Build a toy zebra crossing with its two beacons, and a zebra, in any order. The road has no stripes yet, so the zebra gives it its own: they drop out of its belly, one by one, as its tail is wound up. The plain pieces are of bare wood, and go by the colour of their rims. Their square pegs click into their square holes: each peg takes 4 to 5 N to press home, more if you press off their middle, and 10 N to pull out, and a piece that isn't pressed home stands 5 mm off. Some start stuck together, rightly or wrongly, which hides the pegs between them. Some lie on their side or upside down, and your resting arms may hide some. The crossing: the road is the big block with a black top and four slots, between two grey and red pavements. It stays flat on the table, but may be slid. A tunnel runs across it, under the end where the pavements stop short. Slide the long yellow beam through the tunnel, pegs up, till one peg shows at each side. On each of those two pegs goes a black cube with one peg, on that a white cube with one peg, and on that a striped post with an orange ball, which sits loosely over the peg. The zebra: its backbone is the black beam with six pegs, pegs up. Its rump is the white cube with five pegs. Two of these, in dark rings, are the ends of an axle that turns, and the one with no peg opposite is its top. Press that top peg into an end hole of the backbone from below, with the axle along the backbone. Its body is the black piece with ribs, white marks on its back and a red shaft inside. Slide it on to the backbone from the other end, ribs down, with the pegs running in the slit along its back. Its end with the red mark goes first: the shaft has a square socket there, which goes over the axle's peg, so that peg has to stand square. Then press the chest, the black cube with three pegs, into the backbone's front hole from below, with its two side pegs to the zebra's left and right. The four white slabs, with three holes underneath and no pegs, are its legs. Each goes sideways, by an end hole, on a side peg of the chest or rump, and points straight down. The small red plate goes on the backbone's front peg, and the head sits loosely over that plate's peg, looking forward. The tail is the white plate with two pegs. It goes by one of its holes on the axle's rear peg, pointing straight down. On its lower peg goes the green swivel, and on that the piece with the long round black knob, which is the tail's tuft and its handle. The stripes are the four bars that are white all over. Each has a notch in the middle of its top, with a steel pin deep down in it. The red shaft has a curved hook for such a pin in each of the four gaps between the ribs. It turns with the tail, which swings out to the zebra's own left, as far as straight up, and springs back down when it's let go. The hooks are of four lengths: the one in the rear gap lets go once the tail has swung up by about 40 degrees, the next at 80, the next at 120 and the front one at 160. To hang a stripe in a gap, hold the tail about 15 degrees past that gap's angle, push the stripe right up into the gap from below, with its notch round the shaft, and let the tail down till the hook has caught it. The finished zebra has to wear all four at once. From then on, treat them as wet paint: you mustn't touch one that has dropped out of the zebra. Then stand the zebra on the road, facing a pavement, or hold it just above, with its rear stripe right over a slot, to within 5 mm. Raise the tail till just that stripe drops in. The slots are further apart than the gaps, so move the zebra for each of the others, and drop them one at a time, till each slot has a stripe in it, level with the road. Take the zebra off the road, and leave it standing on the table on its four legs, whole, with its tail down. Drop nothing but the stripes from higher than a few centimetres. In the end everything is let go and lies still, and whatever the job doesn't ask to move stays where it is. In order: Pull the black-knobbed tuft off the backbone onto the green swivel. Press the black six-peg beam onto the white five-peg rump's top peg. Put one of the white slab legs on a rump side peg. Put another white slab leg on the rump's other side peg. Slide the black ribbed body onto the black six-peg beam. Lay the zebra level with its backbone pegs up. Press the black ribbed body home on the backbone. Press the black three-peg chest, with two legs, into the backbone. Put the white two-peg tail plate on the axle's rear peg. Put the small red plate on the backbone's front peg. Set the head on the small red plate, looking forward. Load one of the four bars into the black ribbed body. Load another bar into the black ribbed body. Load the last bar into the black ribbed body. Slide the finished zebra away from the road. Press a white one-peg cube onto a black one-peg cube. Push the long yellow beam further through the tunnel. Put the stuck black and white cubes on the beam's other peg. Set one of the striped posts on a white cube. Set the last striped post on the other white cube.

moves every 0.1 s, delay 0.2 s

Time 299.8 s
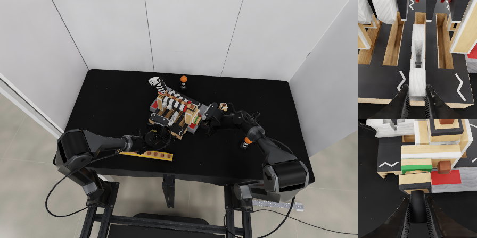C561 R532707358445577533553501585017 L494717362535564568589499455016

L512492532503499501490
L507491524503499500490
L504490518
L499490511
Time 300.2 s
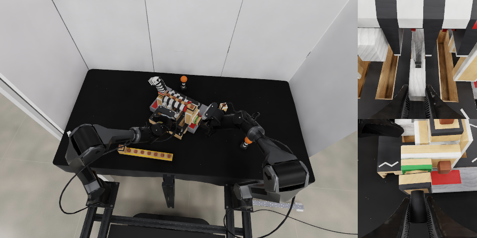C561 R532707358445577533553501585017 L499717371536564568588501453016

L498490508502498500490
L496491506502497500490
L496492506502497500490
L496493505502497500490
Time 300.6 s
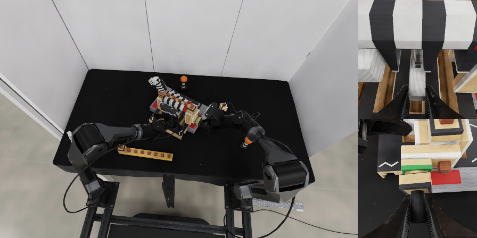C561 R532707358445577533553501585017 L500716373536564568588500453016

L496493505502498500490
L496493505502498500490
L496494505502498500490
L496494504502498500490
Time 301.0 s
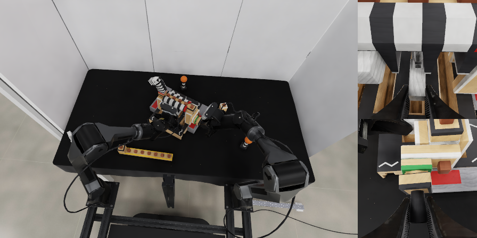C561 R532707358445577533553501585017 L500716373536564568588501453016

L497495503
L498496502
L499496501
L499497500
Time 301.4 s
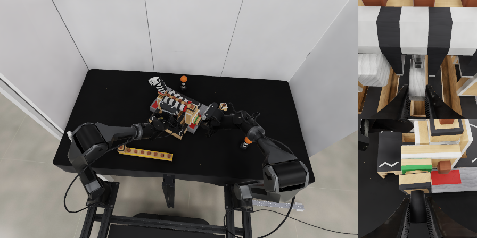C561 R532707358445577533553501585017 L499716374534563569589501454016

L500498500
hold
hold
hold
